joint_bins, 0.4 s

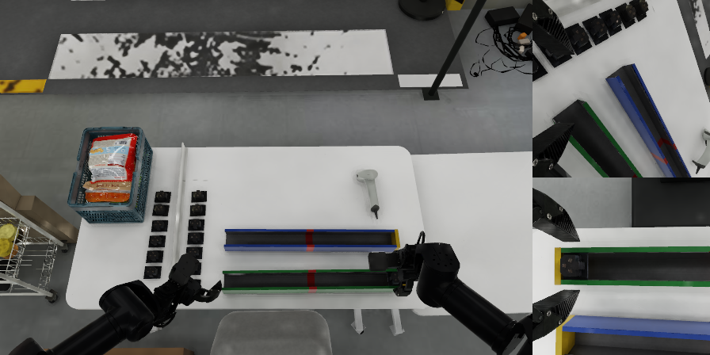R joints -23 -65 53 -103 16 33 61, 348 -386 73, 0 1 -100, 100 -3 0, 72. L joints -19 64 -57 -112 56 27 11, 385 189 82, 49 -38 -79, -61 -79 0, 94. Camera 70 6 1362, 45 0 -90, -4 -100 -1

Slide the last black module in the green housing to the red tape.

128 128 128 128 128 128 128 197 115 113 118 127 106 145 111 255
